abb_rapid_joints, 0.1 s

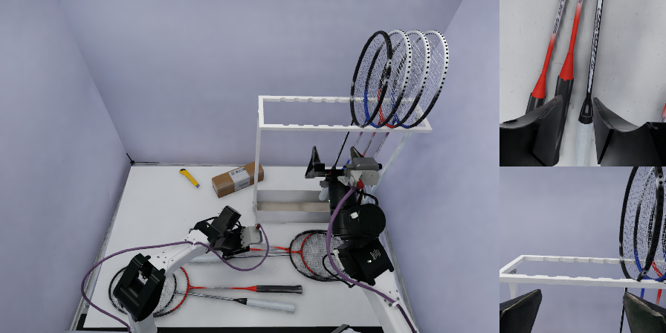R joints 32 74 106 -6 27 -14, 334 -200 621, 91 3 41, 2 -100 2, 85. L joints -38 103 74 -33 19 42, 314 31 87, 19 -54 -82, -98 -16 -12, 33. Camera -124 -2 1129, 62 0 -78, 2 -100 2
T_ROB_R: MoveAbsJ [31.7,74.2,105.9,-6.2,27.5,-13.7], vmax, fine, tool0;
T_ROB_R: g_MoveTo 84.6;
T_ROB_L: MoveAbsJ [-38.0,102.7,73.6,-32.6,18.7,41.9], vmax, fine, tool0;
T_ROB_L: g_MoveTo 32.8;

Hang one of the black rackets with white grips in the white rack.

T_ROB_R: MoveAbsJ [32.7,75.2,108.0,-3.4,28.3,-15.2], vmax, fine, tool0;
T_ROB_R: g_MoveTo 83.7;
T_ROB_L: MoveAbsJ [-39.1,104.0,75.7,-33.8,20.6,42.6], vmax, fine, tool0;
T_ROB_L: g_MoveTo 32.2;
